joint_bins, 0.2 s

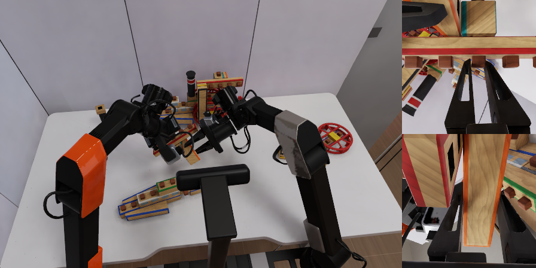R joints 31 123 -106 40 62 59, 306 24 153, -26 88 -40, -34 -47 -82, 31. L joints -36 112 -110 53 -1 127, 361 77 157, 42 -33 -85, -22 87 -44, 13. Camera -175 45 830, 62 -7 -78, -11 -99 0

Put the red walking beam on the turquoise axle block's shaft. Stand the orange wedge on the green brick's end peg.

128 127 130 125 128 129 0 128 128 129 128 128 128 0
